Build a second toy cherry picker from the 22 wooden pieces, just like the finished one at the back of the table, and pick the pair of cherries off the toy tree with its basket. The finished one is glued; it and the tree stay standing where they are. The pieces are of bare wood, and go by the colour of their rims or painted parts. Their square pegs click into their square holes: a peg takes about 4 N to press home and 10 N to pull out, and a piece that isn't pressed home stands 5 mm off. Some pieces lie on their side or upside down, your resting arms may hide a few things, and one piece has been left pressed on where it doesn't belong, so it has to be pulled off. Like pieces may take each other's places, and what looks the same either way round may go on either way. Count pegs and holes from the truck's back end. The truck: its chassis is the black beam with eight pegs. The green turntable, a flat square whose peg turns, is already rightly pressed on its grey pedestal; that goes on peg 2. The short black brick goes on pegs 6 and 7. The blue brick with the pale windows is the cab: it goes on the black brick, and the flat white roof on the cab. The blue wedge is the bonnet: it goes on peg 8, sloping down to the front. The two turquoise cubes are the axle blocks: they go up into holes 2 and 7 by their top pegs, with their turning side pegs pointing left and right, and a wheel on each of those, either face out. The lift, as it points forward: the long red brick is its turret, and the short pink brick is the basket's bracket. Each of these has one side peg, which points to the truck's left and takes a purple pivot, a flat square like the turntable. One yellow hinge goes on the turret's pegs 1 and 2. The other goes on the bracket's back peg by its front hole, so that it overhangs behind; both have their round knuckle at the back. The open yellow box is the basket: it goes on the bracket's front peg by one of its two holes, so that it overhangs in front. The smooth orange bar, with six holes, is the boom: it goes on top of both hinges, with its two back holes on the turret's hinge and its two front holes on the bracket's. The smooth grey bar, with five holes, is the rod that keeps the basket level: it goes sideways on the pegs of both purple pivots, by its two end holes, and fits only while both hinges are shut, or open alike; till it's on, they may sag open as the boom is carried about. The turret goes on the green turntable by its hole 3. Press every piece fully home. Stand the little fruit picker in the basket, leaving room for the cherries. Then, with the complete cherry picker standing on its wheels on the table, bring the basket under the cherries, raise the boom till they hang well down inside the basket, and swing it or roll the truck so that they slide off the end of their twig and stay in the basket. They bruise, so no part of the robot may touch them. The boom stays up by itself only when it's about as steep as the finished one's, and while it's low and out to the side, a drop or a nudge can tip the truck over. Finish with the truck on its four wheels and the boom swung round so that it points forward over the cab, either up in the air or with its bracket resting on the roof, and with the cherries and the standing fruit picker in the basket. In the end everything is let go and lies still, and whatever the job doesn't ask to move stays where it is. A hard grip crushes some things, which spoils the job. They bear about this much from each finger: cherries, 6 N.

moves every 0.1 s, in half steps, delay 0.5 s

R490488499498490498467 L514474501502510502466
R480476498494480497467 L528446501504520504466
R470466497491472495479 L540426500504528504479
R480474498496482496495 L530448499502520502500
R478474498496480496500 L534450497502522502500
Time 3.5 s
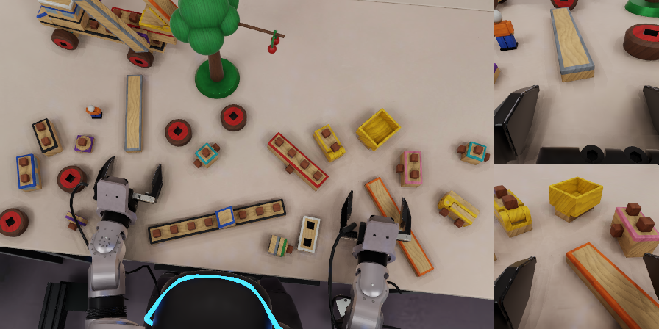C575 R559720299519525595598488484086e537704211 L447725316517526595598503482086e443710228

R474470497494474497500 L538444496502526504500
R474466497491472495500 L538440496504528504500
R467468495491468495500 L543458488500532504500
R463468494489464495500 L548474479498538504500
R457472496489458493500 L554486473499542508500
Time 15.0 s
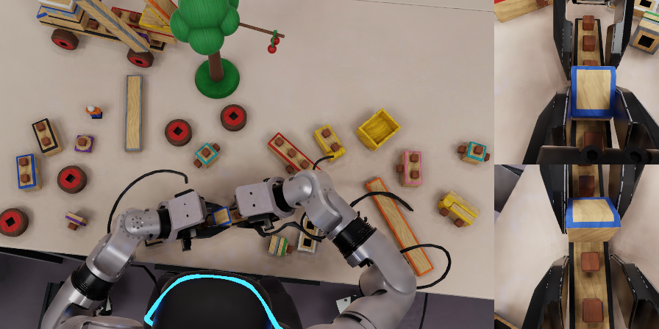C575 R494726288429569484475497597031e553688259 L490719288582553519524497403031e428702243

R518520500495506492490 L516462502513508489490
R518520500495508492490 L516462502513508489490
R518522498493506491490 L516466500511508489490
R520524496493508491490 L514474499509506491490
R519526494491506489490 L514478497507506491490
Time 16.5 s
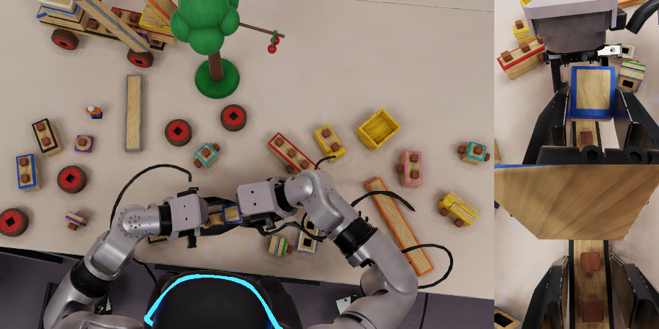C575 R495727288431571485478499597031e553688259 L497704286592537515512510401031e429702246

R502520496 L479532506483488516490
R502520498 L479536506483488516490
R502518498 L479540506483488516490
R504518496 L477540508483488516490
R504518498 L477540508483488516490
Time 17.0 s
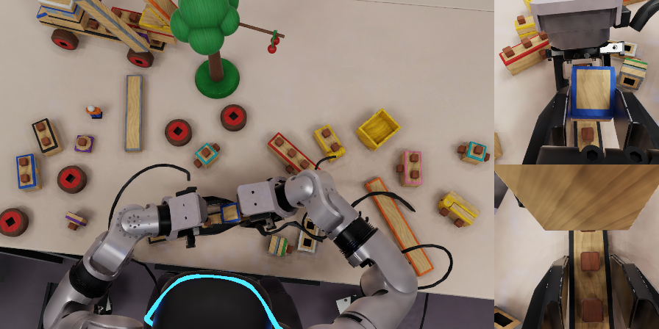C575 R495727288431571484477499597031e553688259 L495706287590540517516507402031e429702246

R502518496 L477542508483488516490
R504518498 L482534506487490511490
R504518496 L488524503491492507490
R504518496 L494514501494496505490
R504518496 L496508500
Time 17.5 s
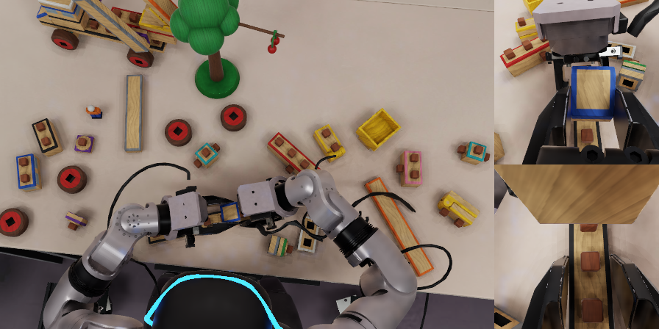C575 R495727288431570484476499597031e553688259 L494706287589542517516506401031e429701247

R504518498
R504518498
R504520498
R504518498
R504510496
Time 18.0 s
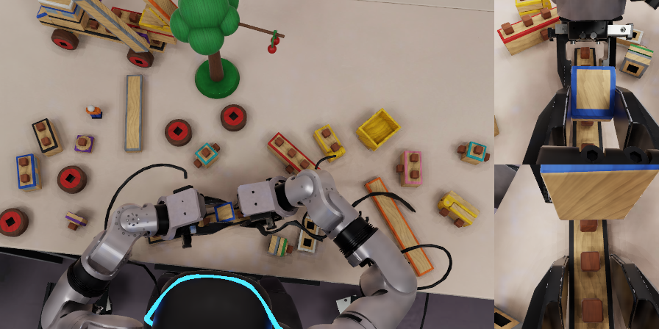C575 R495727288431570484476499597031e553688259 L492710288586547518520501402031e428701246

R504502496
R504504496
R504504496
R504504498
R504506498
R504504498
R504504498
R504504498
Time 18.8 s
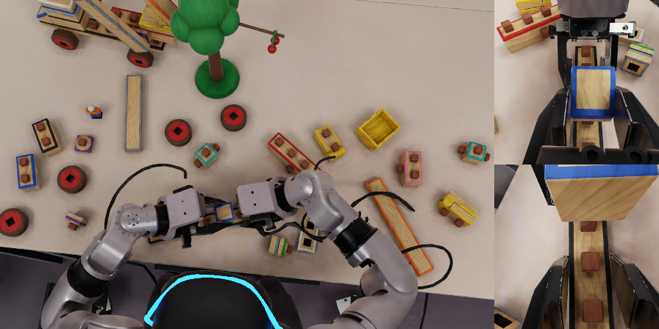C575 R495727288431571485477499597031e553688258 L492710288586548518521501402031e428701246

R504504498
R504504498
R502504498498500500518
R504504498498500500518
R502504500500500500516
R496494504
R496494504
R496494502
R496496502
R496486502 L471498493506500495490
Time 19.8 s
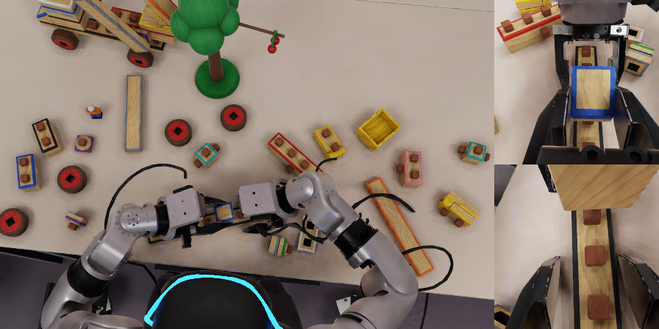C575 R496728287432572484478502598048e553688258 L492710288586548518521501402031e428701246

R498478502 L442496486509500489490
R498478502 L438492488513500487490
R500466500 L439482494517500484490
R498450498 L433482491516500482490
R498450498 L437488490515500486490
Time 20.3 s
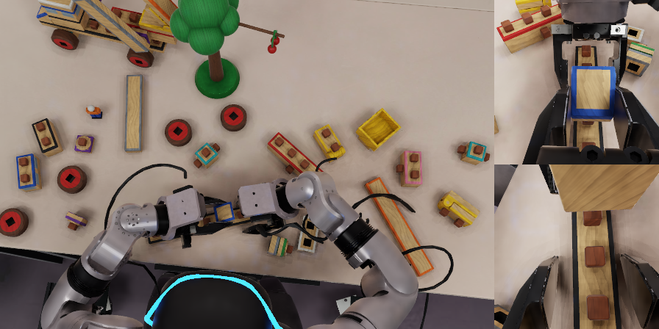C575 R496728288432571484478501598048e554688258 L491710287586547518520500402031e427701243

R496468496 L437486490515500486490
R498486496 L441486490515500486490
R498494498 L440490488513498485490
R498496498 L457490494509498489490
R498496498 L467500495507500491490
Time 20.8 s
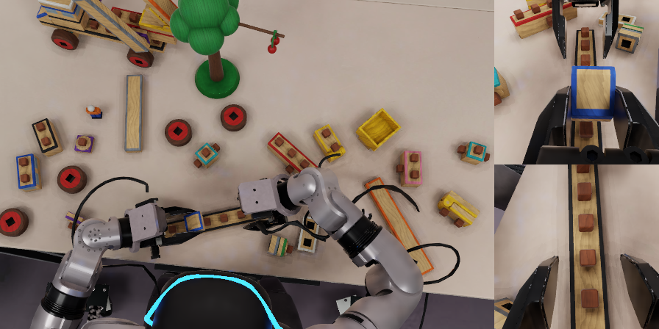C575 R496721289432572486478499598048e555685259 L476710284590538522522506403031e424698231

R498496498 L473508495505500493490
R498496498 L475512494503498494490e491490493
L479510494501498494490e487484495
L485508493501500494490
L488506497503500492490
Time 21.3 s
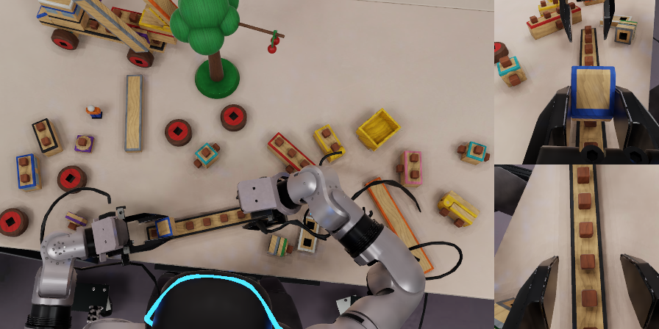C575 R496719288432572485478499598048e555684259 L466709282592529525522511403031e424697225

L485508495
L485508495e492490501
L490506497502498496490e486486501
L494502499
hold
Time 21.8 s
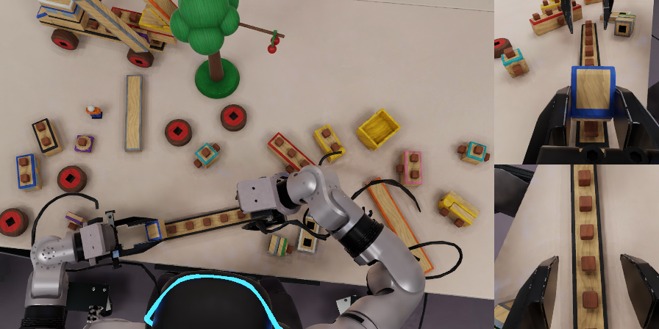C575 R496719288432572485478500598048e555684260 L461712281593526526523513404031e423696224

hold
hold
hold
hold
hold
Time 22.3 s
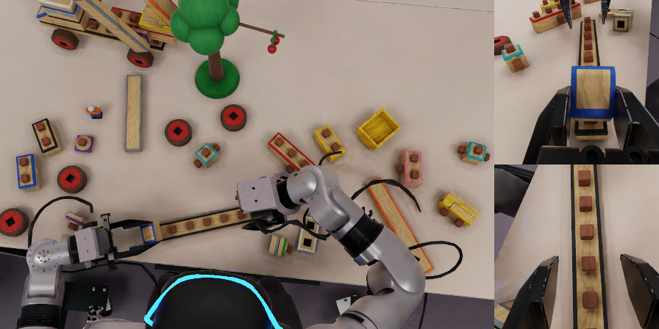C575 R496719288432572485478500598048e555684260 L460714280594524526523514404031e422695224

hold
hold
L500506498
L498512498498500498490
L498516496
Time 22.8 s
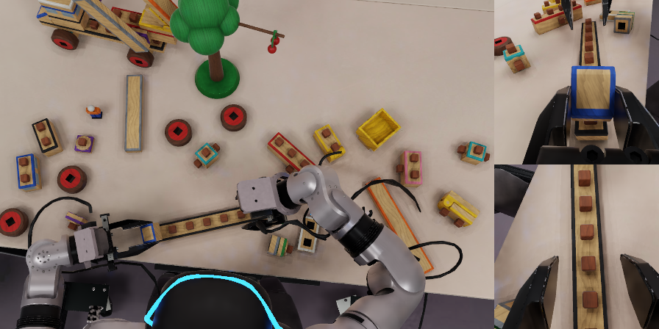C575 R496719288432572485478500598048e555684260 L459713280594524526524514404031e422695224

L498516496
L500518496e493494507
L500518498e491492509
L502512498
L502506500
hold
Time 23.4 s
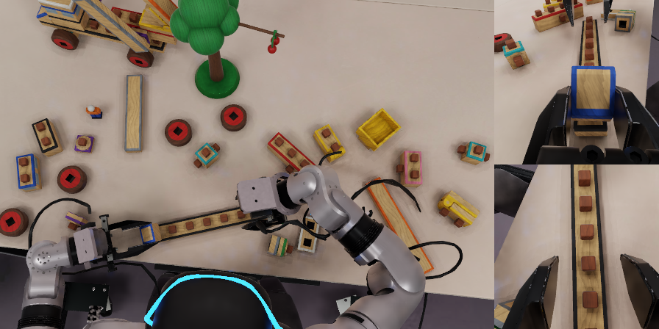C575 R496719288432572485478500598048e555684260 L459715280594523527525512404031e422695224

hold
hold
L502500502
L500500504
L501500506
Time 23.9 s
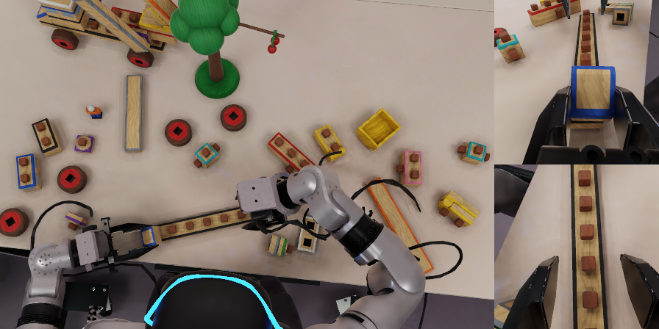C575 R496719288432572485478500598048e555684260 L459718279594523526524513404031e421694225

L499500508
L501502508496502500490e487488515
L501502508494502499490e486486518
L503502506484504498490
L504502504473504495490
L508502501476504496490
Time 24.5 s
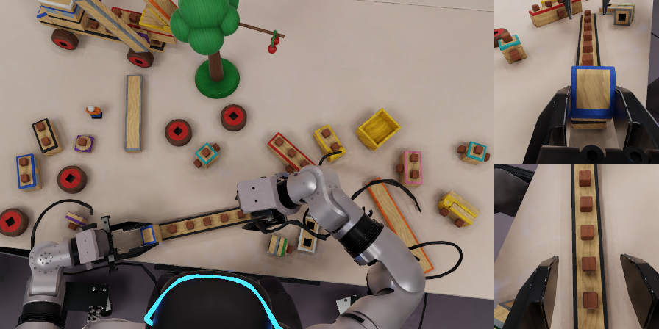C575 R496719288432572485478500598048e555684260 L459718280594523526524513404031e421694227

L512502499484504498490
L510502499494502499490
L504500500
L502502500499500512490
L504504500496500524490
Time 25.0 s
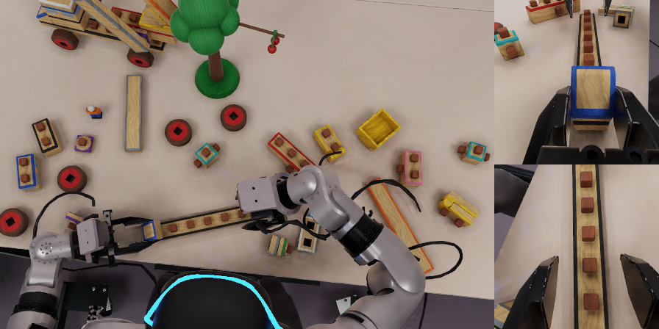C575 R496719288432572485478500598048e555684260 L459718282595524521521501402031e419692230

L506508501495502533490
L506508503495502535490
L502508504496500522490
L498506500499500512490
L496504502
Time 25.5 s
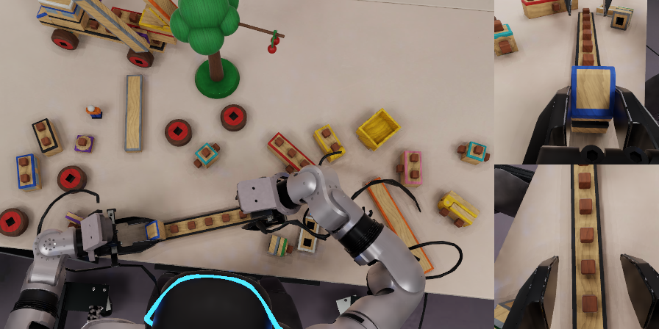C575 R496719288432572485478500598048e555684260 L461718281594529520521498402031e418691230

L496504500
L496504500
L496502500
L496502500
L496502500
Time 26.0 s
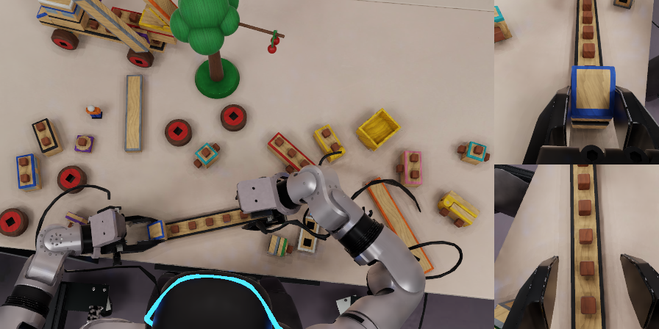C575 R496719288432572485478500598048e555684260 L462719281589542518520498402031e415686231

L496502502
L496502500
L498502500
L498506500
L498508500496498502490
L498512498
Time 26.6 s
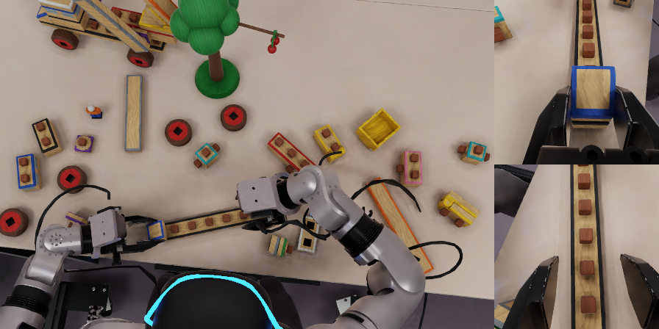C575 R496719288432572485478500598048e555684260 L461719281589543518520499402031e415686231

L498512496494500505490
L498512496494500505490
L497512494494500505490
L499514494
L497516494494500505490
L497516494494500505490
L499516494494500503490
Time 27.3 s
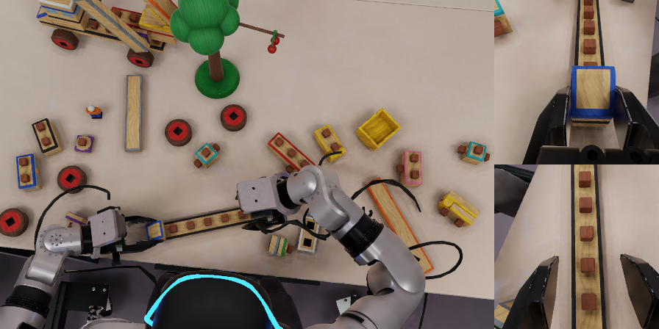C575 R496719288432572485478500598048e555684260 L461721282588544518521499402031e415686231

L499514494494500503490
L499514494494500503490
L499514494494500503490
L499514494494500503490
L499514494494498503490
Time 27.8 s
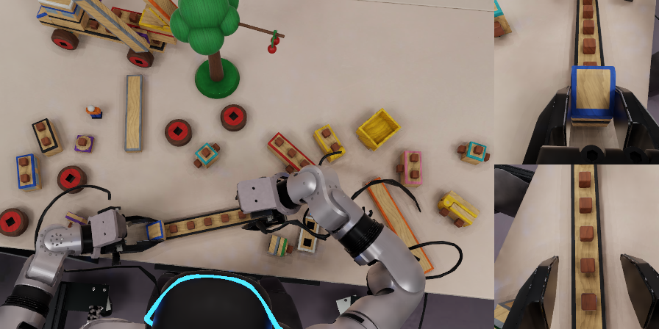C575 R496719288432572485478500598048e555684260 L461721282588544518520500402031e415686231

L499514494492498503490
L500502496496500502490
L498492500500500500490
L496494500
L498494502
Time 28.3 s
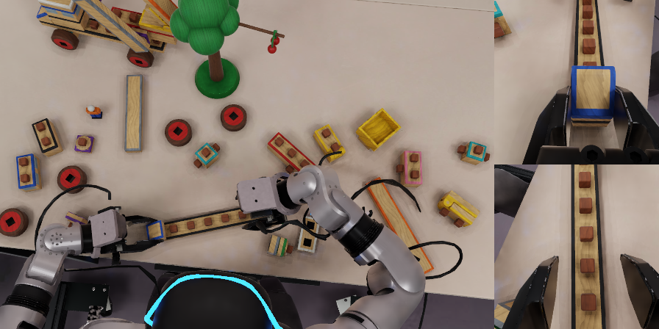C575 R496719288432572485478500598048e555684260 L461721282588544517519500402031e415686231

L500498498500500500519
L500500498498500500519
L500498498500500500516
L502492502
L504492502
L504494502
L502496502
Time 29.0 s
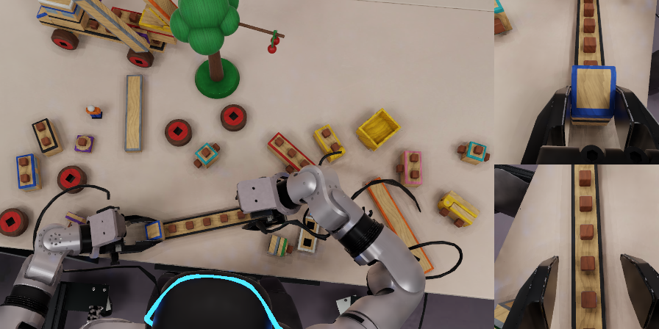C575 R496719288432572485478500598048e555684260 L460721281587546517521497402046e415686231

R519486508498516502500 L498488500
R538470516497532506500 L494478501
R550464521497544508500 L488458497
R551466523499546510500 L484442498
R553476525499546508500 L477428508498486500500
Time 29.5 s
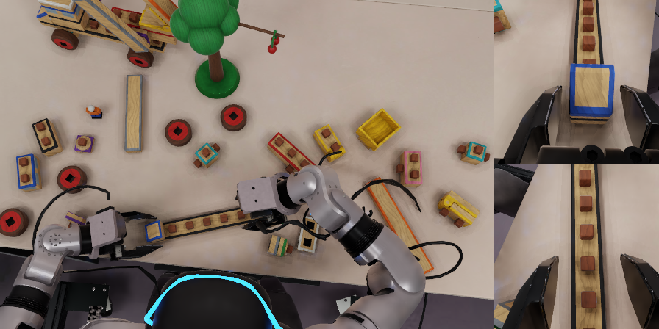C575 R496719288432572485478500598048e556684258 L460721281587546518521498402048e414685231

R557484526499546506500 L470422521496472500500
R538492518500530504500 L478442522498476500500
R542494520500532504500 L474452525500472502500
R553496523500536502500 L464460522500466504500
R569500527500546500500 L452470519497460506500
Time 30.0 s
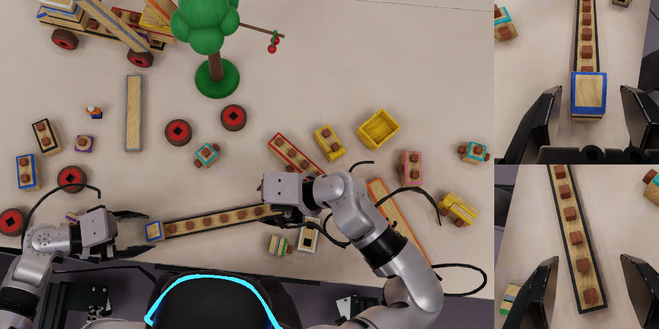C575 R506714292428569504507501600048e561682253 L457712281586547518522497403048e413679229

R571500531500548498500 L446476522497458506500
R573508531500548496500 L441488516495458509500
R573514531499548494500 L437494508493456511500
R562536536497546494500 L436498502493458511500
R546554542497544494500 L436500498493460511500
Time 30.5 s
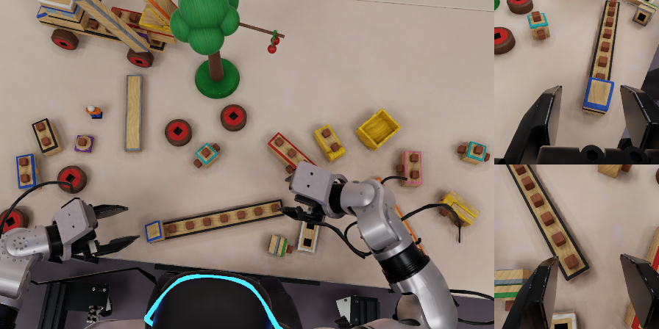C575 R517713297431568523534502594048e564681246 L450703284579550536544494411048e412671223

R529550531497530494500 L452498499497472508500
R522532514497516492500 L449506495495470509500
R517514504499506494500 L441514492493466511500
R508508501 L432534483489462511500
R506506501 L436542482491466511500
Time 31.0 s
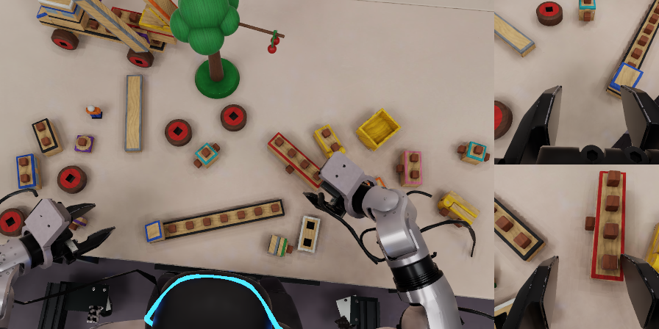C575 R529717305443569544563502578048e565682242 L438702285561557555569494428048e414668216

R506506499 L444544482491470511500
R508506499 L459546488493478509500
R506504499 L471542493493484507505
R504504498 L476538498495486507500
R502504498 L479534496494488505500
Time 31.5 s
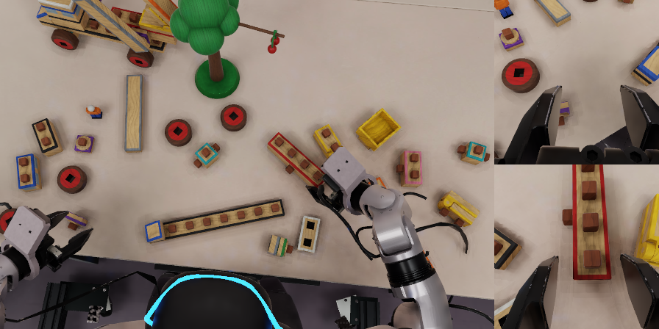C575 R530721307447570547568502574048e564685243 L427705284545563564584496446048e415668212

L481528496496490504500
L483526496496492504500
L483524496496492504500
L484522498496492504500
L485522495496492504500
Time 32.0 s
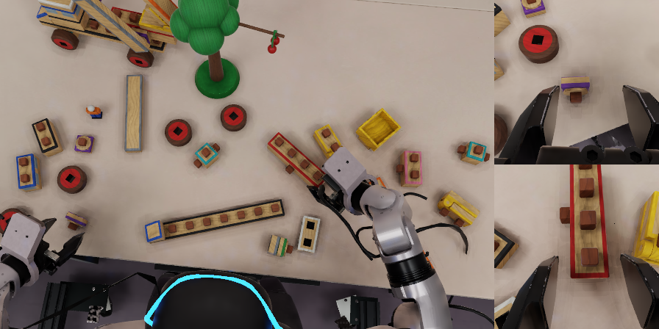C575 R531721306448571547568501573048e564685243 L422712283535566566589498455052e416670211

L487518495496494502500
L489512495496496502500
L489508495
L491506495
L491506495
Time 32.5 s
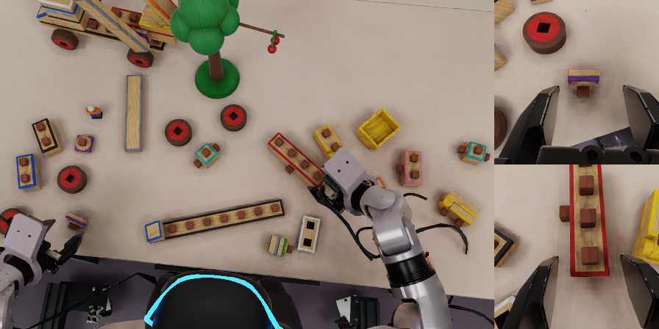C575 R531721306448571547568501573048e564685243 L421716284531567567591499459052e416672211

L493506495
L493504495
L496504496
L498502498
hold
hold
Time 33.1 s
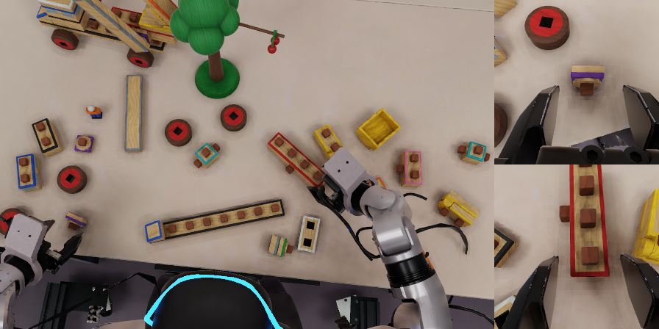C575 R531721306448571547568501573048e564685243 L420717284530568567592499460052e416672211

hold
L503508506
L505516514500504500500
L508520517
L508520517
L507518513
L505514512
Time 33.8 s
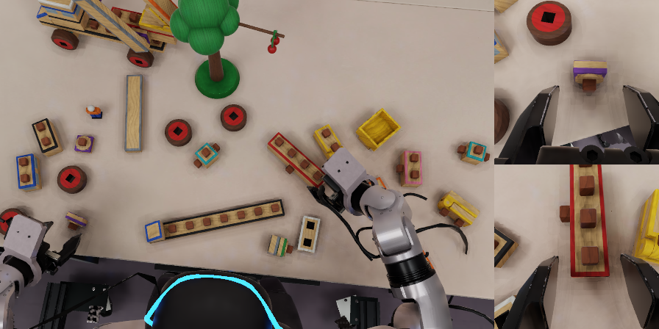C575 R531721306448571547568501573048e564685243 L419718283529569567592499461052e416673212

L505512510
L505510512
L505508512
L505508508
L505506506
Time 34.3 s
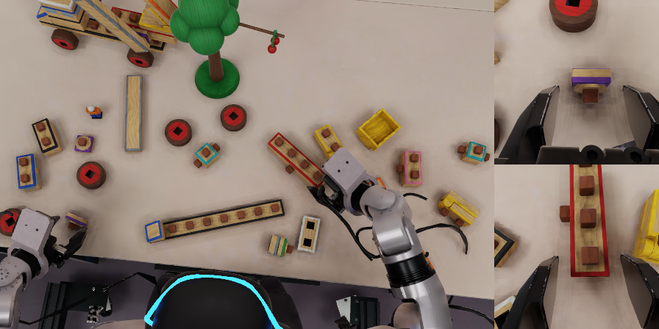C575 R531721306448571547568501573048e564685243 L421722286530569566592499460052e415675215

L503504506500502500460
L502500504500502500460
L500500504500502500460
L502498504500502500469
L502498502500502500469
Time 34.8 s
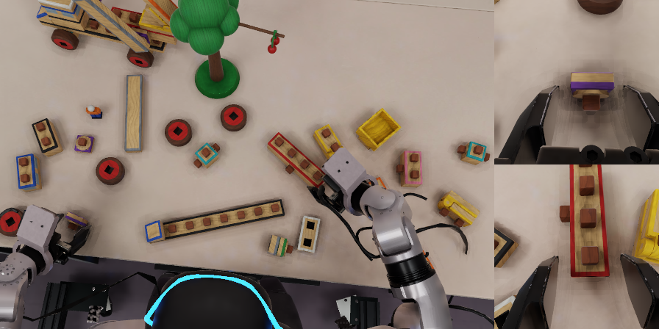C575 R531721306448571547568501573048e564685243 L421724288530569566592499460052e415677216

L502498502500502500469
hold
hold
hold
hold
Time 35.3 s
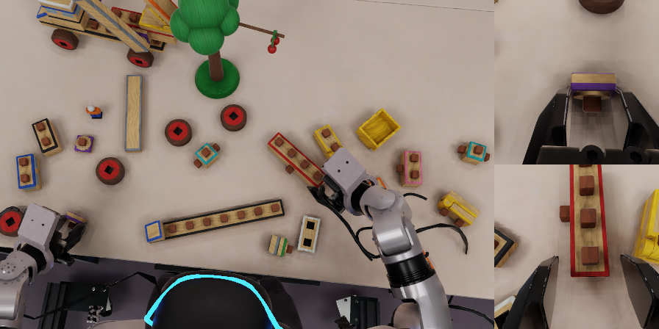C575 R531721306448571547568501573048e564685243 L421724288530570565591499460031e415677217

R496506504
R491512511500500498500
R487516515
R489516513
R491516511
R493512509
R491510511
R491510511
